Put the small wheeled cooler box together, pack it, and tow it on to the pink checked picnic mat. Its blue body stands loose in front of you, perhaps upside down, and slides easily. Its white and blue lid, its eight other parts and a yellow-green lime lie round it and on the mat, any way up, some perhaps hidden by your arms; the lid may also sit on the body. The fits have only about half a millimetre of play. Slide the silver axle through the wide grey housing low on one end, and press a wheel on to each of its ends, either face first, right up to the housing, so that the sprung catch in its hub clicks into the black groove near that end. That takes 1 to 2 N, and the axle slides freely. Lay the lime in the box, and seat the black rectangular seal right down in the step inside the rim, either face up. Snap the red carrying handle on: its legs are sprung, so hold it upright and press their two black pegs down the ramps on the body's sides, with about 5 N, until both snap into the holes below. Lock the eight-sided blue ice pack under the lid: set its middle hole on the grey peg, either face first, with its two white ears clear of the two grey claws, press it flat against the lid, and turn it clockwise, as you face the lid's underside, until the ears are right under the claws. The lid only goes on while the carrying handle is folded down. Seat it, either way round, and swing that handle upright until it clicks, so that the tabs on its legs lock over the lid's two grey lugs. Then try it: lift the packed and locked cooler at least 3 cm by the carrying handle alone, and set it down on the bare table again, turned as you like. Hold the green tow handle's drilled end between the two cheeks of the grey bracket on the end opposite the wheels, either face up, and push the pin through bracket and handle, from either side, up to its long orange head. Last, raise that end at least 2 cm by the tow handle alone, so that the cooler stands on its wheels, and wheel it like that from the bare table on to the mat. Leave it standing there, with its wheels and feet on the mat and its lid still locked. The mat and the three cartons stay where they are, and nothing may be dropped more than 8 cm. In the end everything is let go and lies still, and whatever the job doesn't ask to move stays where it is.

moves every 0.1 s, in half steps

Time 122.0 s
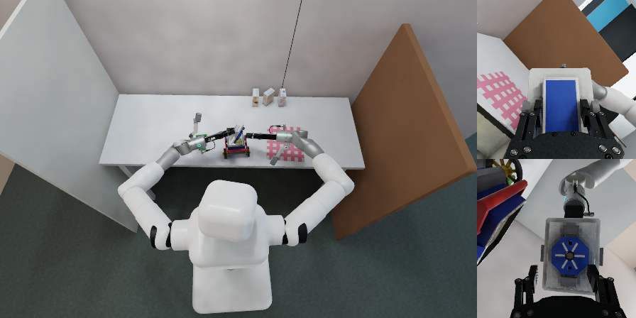C562 R517767421401507511487422439065e605735343 L500760421595486529509425434048e394751340

R549520514489518482500 L500508453496480525490
R549520514491518481500 L502508465496478525490
R549518514491518481500 L503510471497478527490
R530510507449520499500 L504508477497478527490
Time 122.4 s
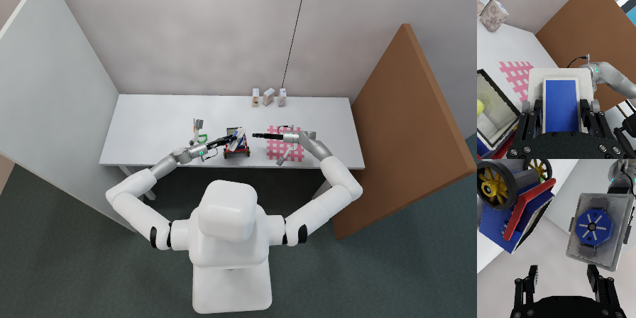C562 R526771424405521523470417453065e610732337 L500763415589506545535427441048e385747332

R508502499410522518500 L505506481497480527490
R499502496399522524500e497504505 L505508485497480527490
R500504498398522522500e495490509 L504506489497478527490
R499506496389524526500 L505506491497478527490
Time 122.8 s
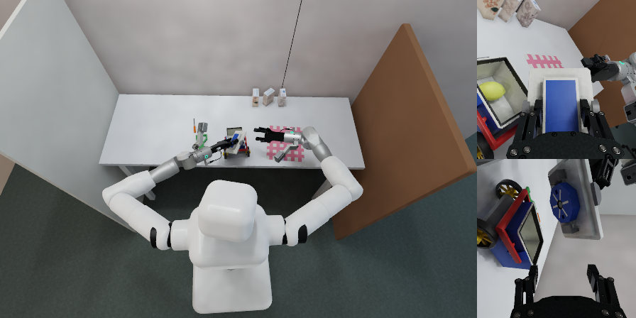C562 R527771425406521525482403514065e610731337 L500767413577526559558435452048e384744332

R499506492375524530500 L507506495499480527490e513502518
R500504490360528533500e492458514 L510506498499480527490e523504526
R502502487343530540500e495466507 L510504500496480525490
R520508486365532530500e506470491 L509502505496480525490
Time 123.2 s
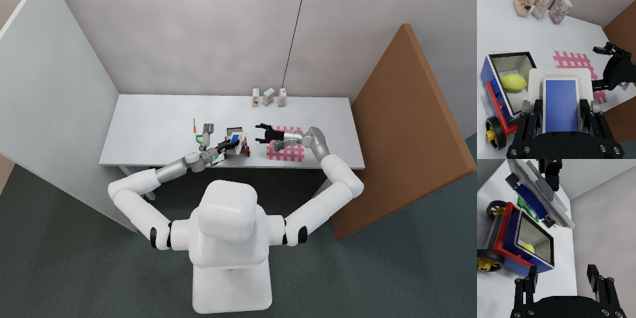C562 R528772428408524530499421561065e609727338 L500770414559542569577447466048e389744338

R535514482392530519500e516472477 L510504508499480527490
R550516483422528508500e524474465 L510506512499480527490
R556518494460526493500e526480461 L509506515499480527490
R552518507485522484500 L506506521497478527490
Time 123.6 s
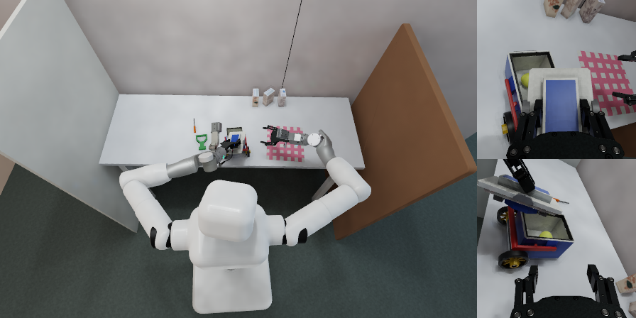C562 R537776427413535534515452587065e612723334 L500772416541553575590461479048e397742346

R549516512491520483500 L508506525497478527490
R528508507496512491500 L508504531499478527490
R506500501 L506506533499478529490
L505506540497478527490
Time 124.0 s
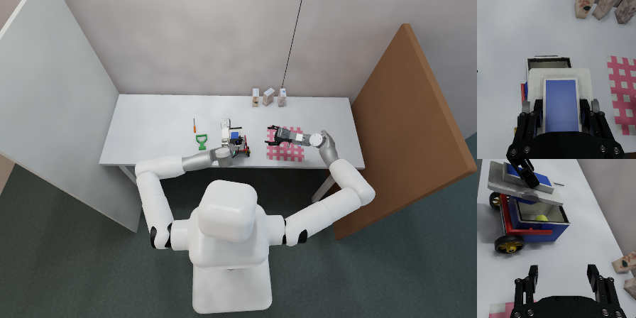C562 R543778429419542541520454587065e615722330 L500775423513562577598482498048e413738356

L507506541498482525490e573434536
L504502532499488516490e551426525
L497494531504492513490
L495498527504492509490
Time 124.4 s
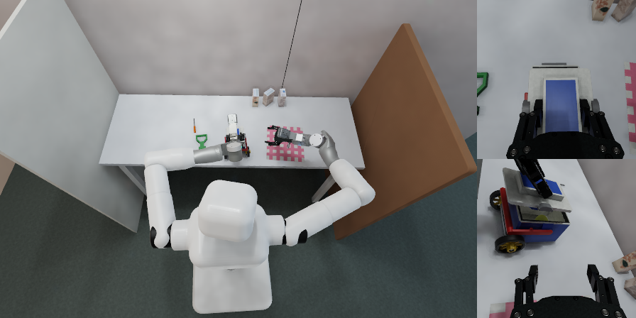C562 R543778429419542541519454587065e615722330 L501777428499564577600493507048e423729361

L498506521501494508490e526472508
L497504519501496506490e523466506
L498498521503496508490
L497500519501496506490
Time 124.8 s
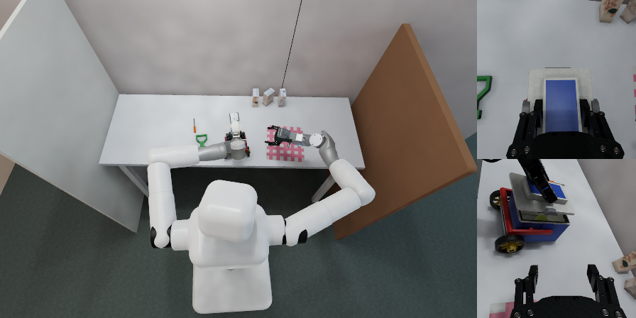C562 R543778429419542541519454587065e615722330 L501778431495564577599497510048e427725362

L499504514499496506490
L497504515501496506490e519482503
L497502509e513482502
L497494507
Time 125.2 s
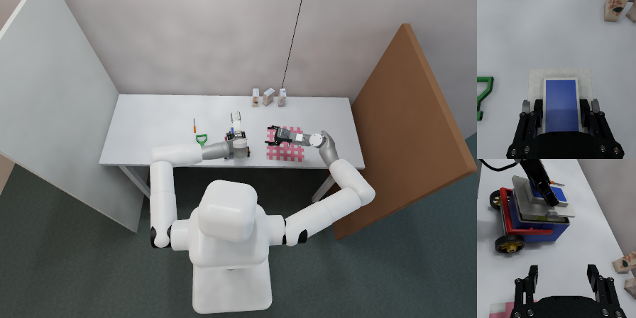C562 R543778429419542541519454587065e615722330 L501780433491565576599500512048e431723362

L497494505
L499496504
L499496504
L498498502
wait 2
L503502506502502500490
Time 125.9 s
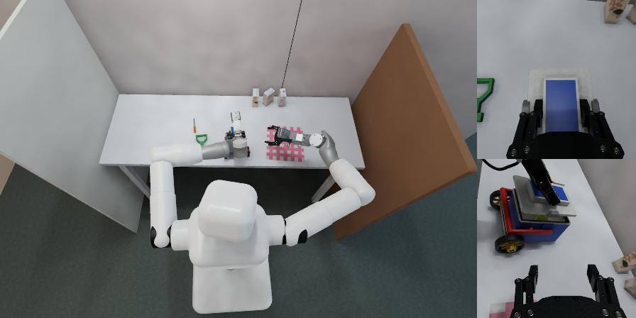C562 R543778429419542541519454587065e615722330 L501779434491564577599500511048e431723362

L506506509506504499490
L503506508
L500514500
L500516500
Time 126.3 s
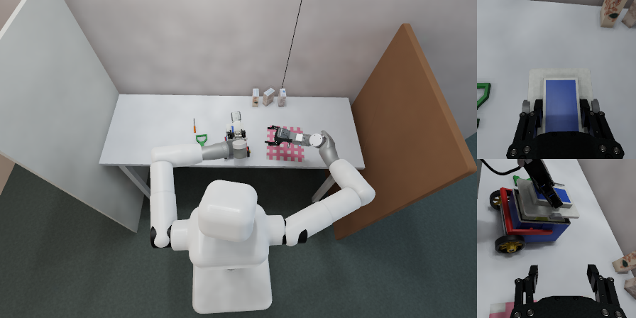C562 R543778429419542541519454587065e615722330 L501780435493562578599499510048e431723362

L500516498e504494501
L500516498e506494501
L500514500
L502512500
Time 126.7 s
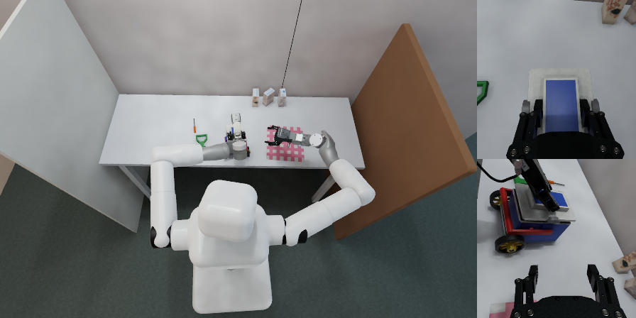C562 R543778429419542541519454587065e615722330 L501783435492562578599499510048e432723363

L500514500
L500514500
L500516498
L499520496
